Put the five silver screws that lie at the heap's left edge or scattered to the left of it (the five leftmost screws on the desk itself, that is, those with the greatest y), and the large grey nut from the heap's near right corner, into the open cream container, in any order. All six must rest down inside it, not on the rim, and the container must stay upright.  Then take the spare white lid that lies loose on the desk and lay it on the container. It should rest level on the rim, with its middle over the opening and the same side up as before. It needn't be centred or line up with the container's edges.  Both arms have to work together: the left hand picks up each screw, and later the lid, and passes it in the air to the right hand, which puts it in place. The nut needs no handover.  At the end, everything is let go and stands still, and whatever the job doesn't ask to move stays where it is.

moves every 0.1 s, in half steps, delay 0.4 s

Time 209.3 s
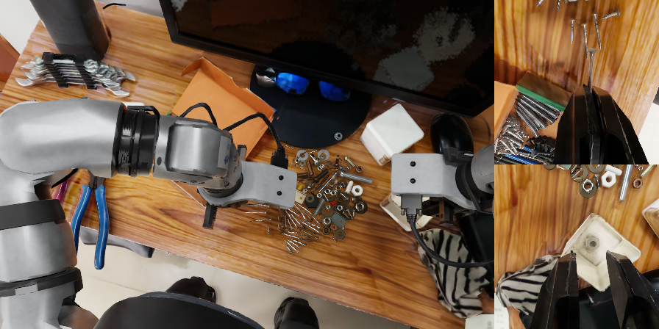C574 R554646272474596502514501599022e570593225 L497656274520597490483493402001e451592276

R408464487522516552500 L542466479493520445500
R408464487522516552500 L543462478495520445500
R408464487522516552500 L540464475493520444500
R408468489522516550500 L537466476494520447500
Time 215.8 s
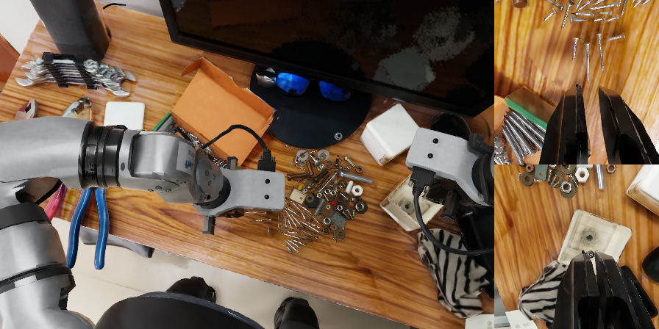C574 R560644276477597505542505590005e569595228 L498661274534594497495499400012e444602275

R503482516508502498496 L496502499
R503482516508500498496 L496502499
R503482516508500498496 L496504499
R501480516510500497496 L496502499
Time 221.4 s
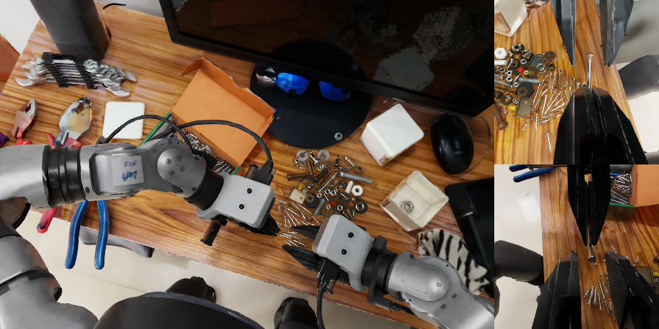C574 R513645261422551535543504590019e573602209 L510648263574557464457498410001e432610269

R500494506
R499494504
R499494504 L501500502500500500515
R499492504 L501500502500500500515
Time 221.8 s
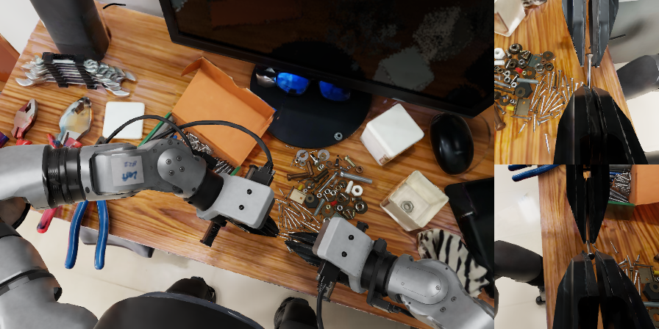C574 R513646261422551536544504590005e573602209 L510648263573557463456498410001e432610269

R499492504 L500500500500500500510
R500492506
R500492506
R500492506
R500492506
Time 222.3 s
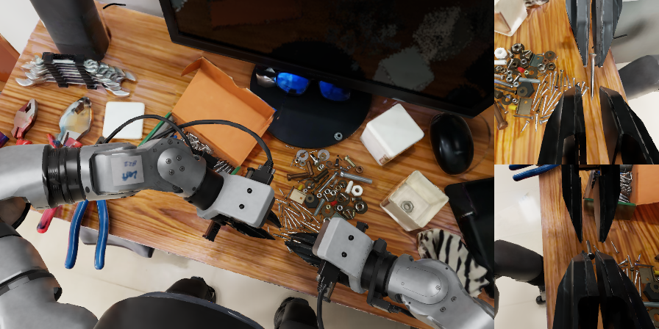C574 R513646261422551536544504590005e573602209 L510648263574557464457498410014e432610269

R521482500 L486504509501500504500
R541472496503500495496 L472506519502498508500
R566474511497500482496 L472514532506492519500
R578478528491500471496 L481520539511488530500
R590488539484502463496 L484528543513484540500
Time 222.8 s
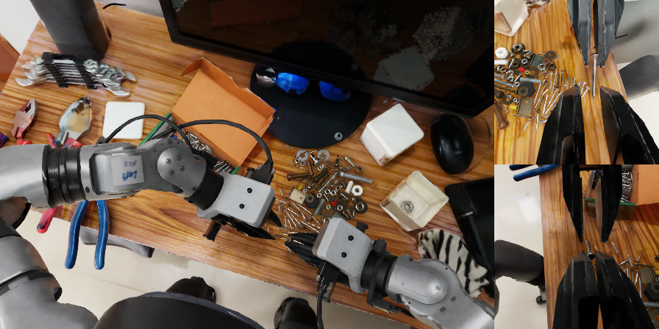C574 R513646260422551535543504590005e573601209 L510648264574557464457499410014e432609269

R597494541481504460496 L482532541509482543500
R599496542481504458496 L482536537509480541500
R603498541481504453496 L482538537509480541500
R607498542481506453496 L482540531511480543500
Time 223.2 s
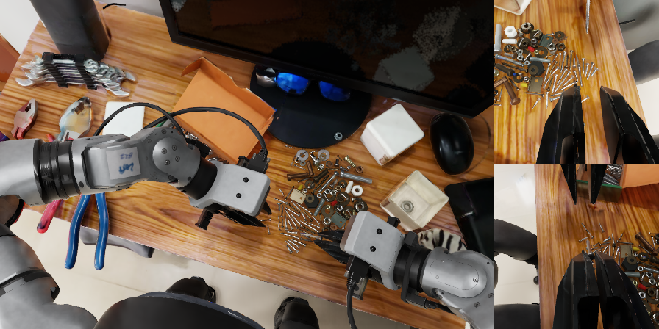C574 R524643261428562531541502591005e572595207 L507649269568567470461499408014e432607269

R607498542481506453496 L484542528511478543500
R606498538482506455496 L483542520510480539500e550514518
R606494538484506455496 L484540517511482534500e548520514
R589494531488506462496 L490522516509488522500
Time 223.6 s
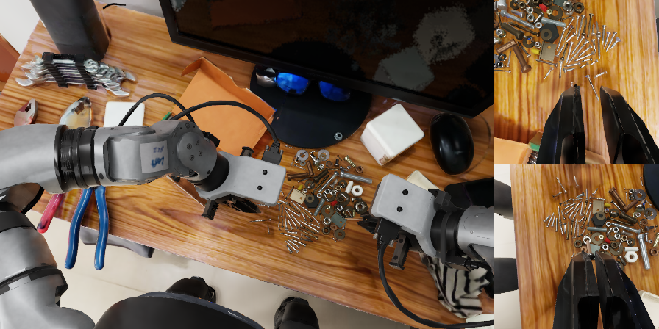C574 R541643268448583520540503592005e572595215 L505655275550585482471497404014e440605274

R573494525490506469496 L492508513505492511500
R545492515497504482496 L493502511503496503500
R523490512501502491496 L500500506
R509488510505502496496 L500500506
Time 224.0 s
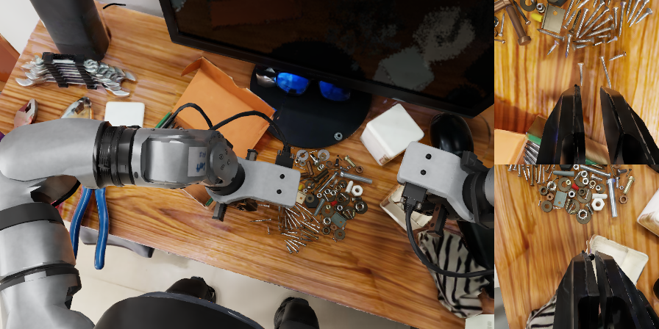C574 R555643274468594510541504591005e571596223 L504661276535593490479498402014e447606276

R505486511506502498496 L500500506
R505486511506502498496 L499500504
R505486511506502498496 L499500504
R505486511506500498496 L499500504
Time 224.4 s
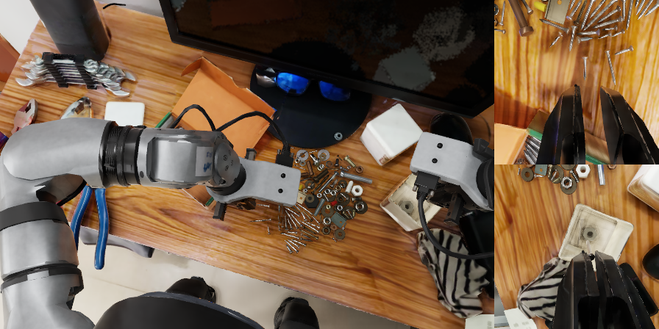C574 R561644275477597506542505591005e570596226 L503661277532594492481498402014e449606277

R505486511506500498496 L499500504
R503488510506500498496 L499500504
R503490510 L499500504
R503490510 L499500504
R503490510 L499500504
R502490508 L499500504
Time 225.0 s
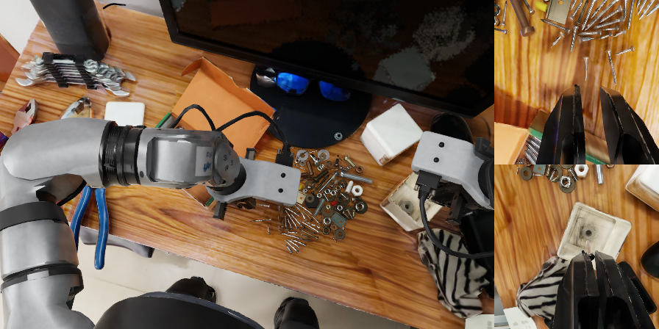C574 R562644275477597506542504591005e570596226 L503661277532594492481499402014e448606277

R502490508 L499500504
R502490508
R500490508
R500490508
R500492508
R502492506
R500492506
R500492506
R500492506
R502492506
R502492506
R500492506
R501512510 L506514500
R500532513 L514526498500498500500
R501556510 L514530498
R502566506 L510528497
R502558506 L504524501
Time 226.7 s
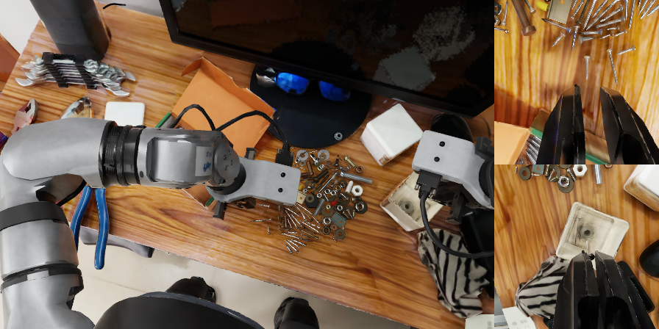C574 R562644275478597507542503591005e570597227 L503662278532594493481499402014e449607277

R502546506 L503522497
R502524506 L501516496
R504508505 L498514492
R502498506502500499514 L500508494498502501486
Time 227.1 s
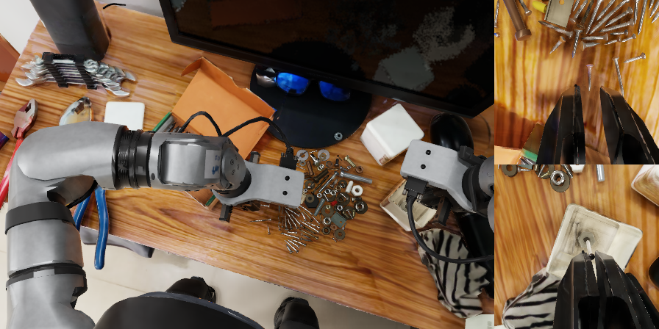C574 R562654276477597507542503591005e570601227 L505666277532594493482499402014e450609277

R501498504502500499507 L498508492498502501486
R499498504 L497508490
R499498504 L495508491
R501496504 L496508493
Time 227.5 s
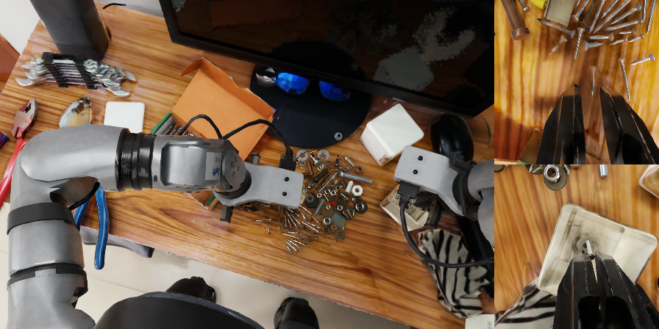C574 R562659276478597508542503591006e570603228 L505668278533594494483499402009e450611277

R501496502 L495508491
R499472503 L498482492496502501500
R501448504 L501456491495502497500
R478428496505500511500 L509442474490510480500
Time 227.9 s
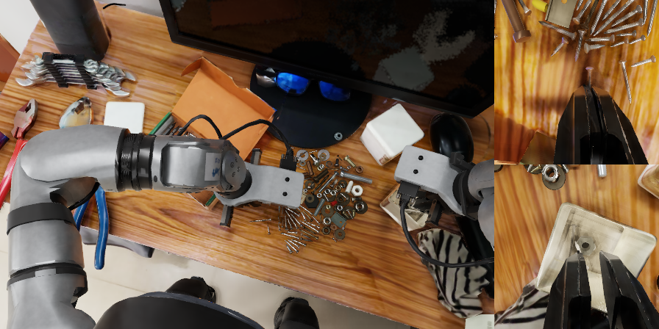C574 R562659276478597508542502591012e570603228 L505668278534594494482500402001e450610277

R454422487511500522500 L516442457484518463500
R421446476517500534500 L520450450483524451500
R399470473519498542500 L527452445483528447500
R388486470521498548505 L528450449485528446500
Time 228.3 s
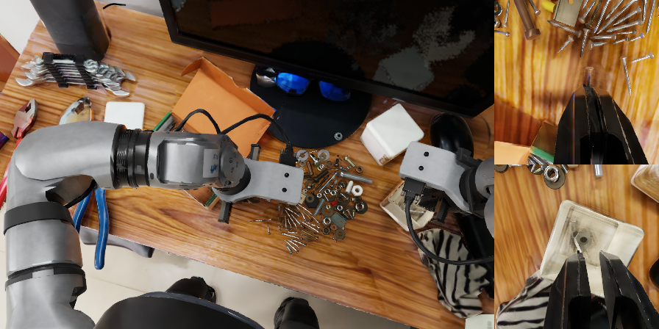C574 R562652276478597509543502590012e570600226 L505663278536593493482500402001e447609276

R387482474526498549505 L526448448485528446500e456530472
R387480474528498548506 L523452453486524450500e464532473
R385478475528496548500 L521452460489522453500
R387478473528498548505 L516464476496514468500
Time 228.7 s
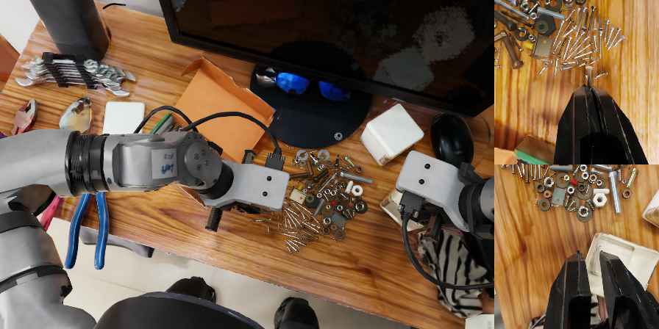C574 R551647271461591516544503590012e572597219 L506657272556580479472495404001e439609273

R389478472526498550500 L508478485499508484500
R395484478524498545500e501534483 L505490494500504494500
R399490485521498540500 L502496493
R423500501515498522500 L502496493
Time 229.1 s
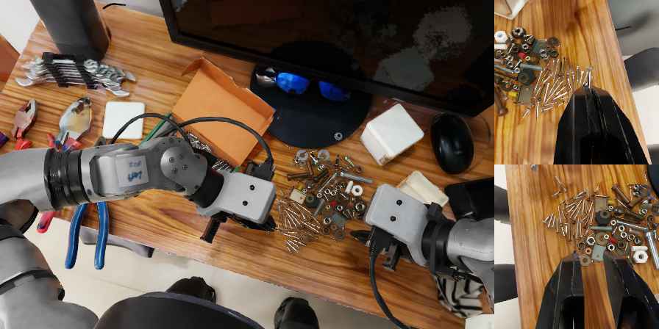C574 R531647264437572529544503590019e572598210 L510649264573558465458498409001e432613268

R448506514511498507500 L502496493
R473512506 L502498493
R489510497 L502498493
R496504495 L502498493
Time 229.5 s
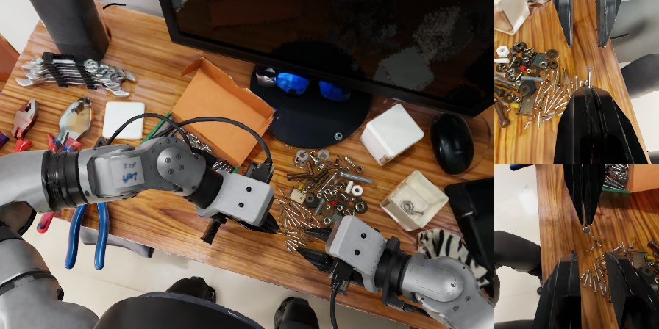C574 R514645261422551536543502590021e573603207 L510648264574557464457499410001e432613268

R496502495 L502498493
R496500495 L502498493
R496500495 L501498496
R494500495 L501496496
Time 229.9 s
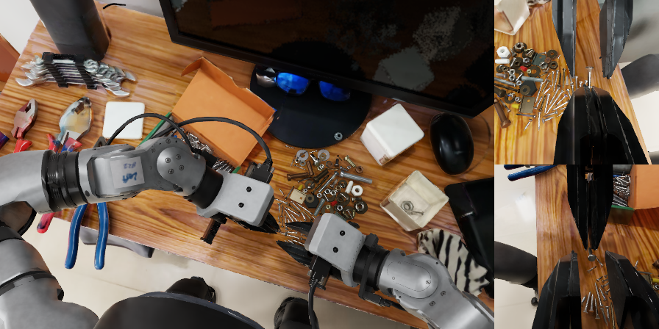C574 R511647263422551537543501590021e572607209 L510648264574557464457499410001e432614268

R494500495 L501498497
R496500495
R496500495
R494500495
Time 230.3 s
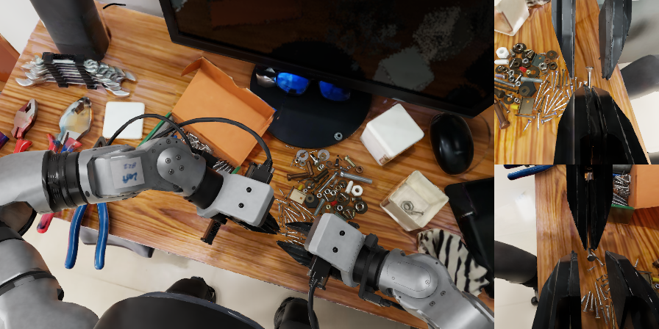C574 R511647263422551537543501590021e572607209 L510648264574557464457499410001e432614268

R494500495
R496500495
R498498494499500503492
R498498494499500503492
R499496496499500503482
R497496497501498502485
R497496497
R497496497
R497496497
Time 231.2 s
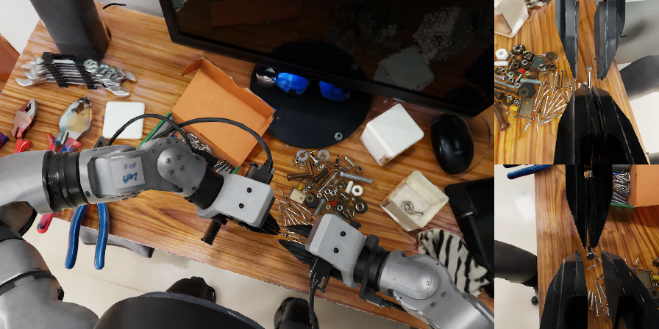C574 R512647263422551537544501590005e572607209 L510648263574556464457499410001e432614268

R497498497 L500500500500498500515
R497498497 L500500500500498500515
R497498497 L499500498500500500510
R497498497
R497498497
R497498497
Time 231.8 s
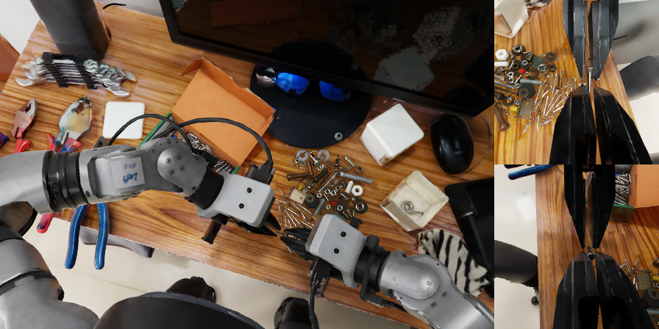C574 R512647262422551537543501590005e572607209 L510648263574556463456499410009e432614268

hold
R518488492498500501496 L484504509500496506500
R538478486497500499496 L468506518502494512500
R563480501491500484496 L467514521505486524500
R576486522487500473496 L474518518508482531500
R586496534480502464496 L480524517508478537500
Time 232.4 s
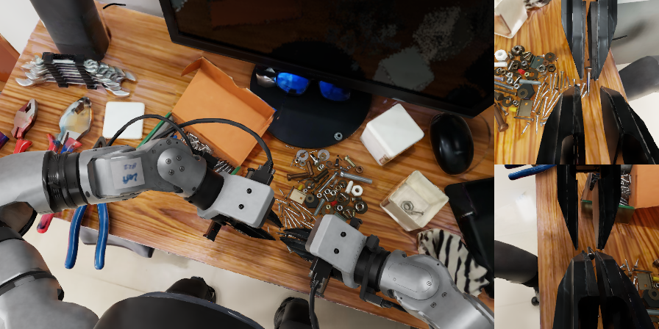C574 R513647262423552536543501590005e572605209 L510648264574557464457499410014e431613268

R594504533477504461496 L476532518506474540500
R599508534477506459496 L479536513507474542500
R603510535476506457496 L478536511507474542500
R604512532476506455496 L480538508507476542500
